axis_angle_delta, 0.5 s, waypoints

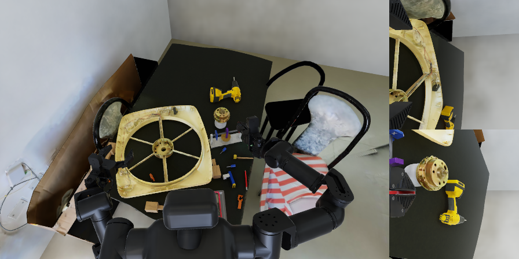R 611 -287 178, 85 16 -50, 19 -98 1, 5. L 481 329 220, 92 -28 -27, -29 -96 2, 108. Camera -105 -22 1185, 57 -1 -82, -4 -100 -2

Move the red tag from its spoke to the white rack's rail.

right position: 0.0 -0.1 -1.1; rotation: 0.10 0.52 0.85 0.7; gripper: 0.0
